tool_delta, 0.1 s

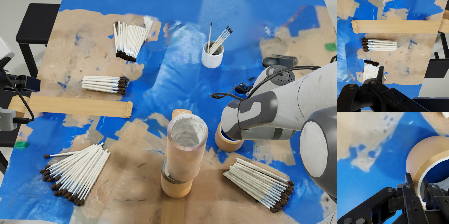R 255 929 489, -4 99 10, -96 0 -29, 13. L -359 603 428, 2 89 46, -100 -1 6, 88. Camera 993, 0 86 51, 100 0 0

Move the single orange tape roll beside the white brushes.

R493494505500500498487
